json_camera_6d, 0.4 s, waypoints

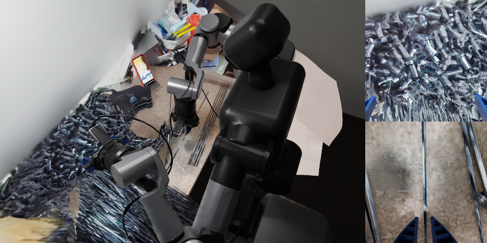R 13 44 1220, 0 62 79, -92 -31 25, 13. L -291 99 913, -62 -8 78, 66 -58 47, 102. Camera 1031, 0 -61 -79
{"right": {"position": [0.013, 0.044, 1.220], "rotation": [-0.398, 0.723, -0.565, -0.917, -0.314, 0.245], "gripper": 0.013}, "left": {"position": [-0.291, 0.099, 0.913], "rotation": [-0.416, -0.809, -0.416, 0.662, -0.583, 0.470], "gripper": 0.102}}

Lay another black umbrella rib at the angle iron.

{"right": {"position": [0.012, 0.063, 1.243], "rotation": [-0.397, 0.724, -0.565, -0.918, -0.314, 0.243], "gripper": 0.012}, "left": {"position": [-0.291, 0.099, 0.913], "rotation": [-0.416, -0.809, -0.416, 0.662, -0.583, 0.470], "gripper": 0.102}}
